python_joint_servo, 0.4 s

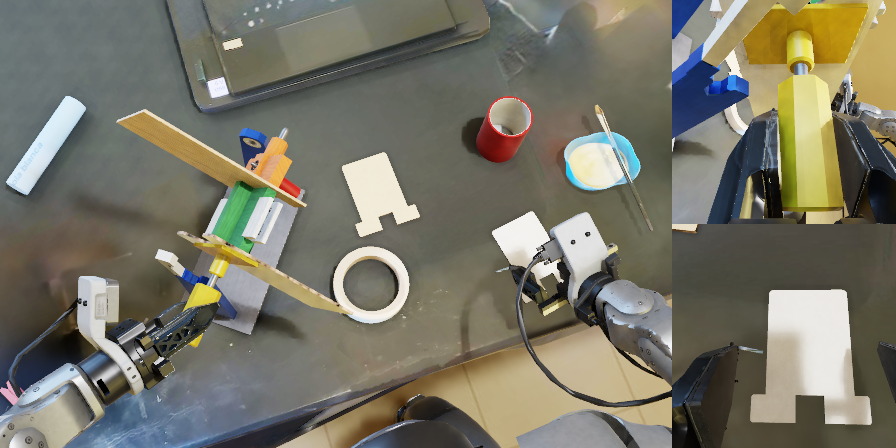R joints 37 -59 -13 -20 64 20 0, 187 -316 50, 69 1 -72, -1 -100 -2, 78. L joints -52 63 -15 11 -98 76 -27, 294 79 214, 19 -94 -29, -50 -35 79, 26. Camera 96 35 979, 26 -15 -95, -49 -87 0
right.servo_j([0.646, -1.035, -0.228, -0.357, 1.114, 0.358, -0.004])
right.gripper.move(0.078)
left.servo_j([-0.901, 1.093, -0.256, 0.193, -1.715, 1.319, -0.470])
left.gripper.move(0.026)

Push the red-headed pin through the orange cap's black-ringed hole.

right.servo_j([0.662, -1.035, -0.227, -0.355, 1.103, 0.358, -0.014])
right.gripper.move(0.079)
left.servo_j([-0.914, 1.113, -0.249, 0.214, -1.755, 1.328, -0.393])
left.gripper.move(0.000)
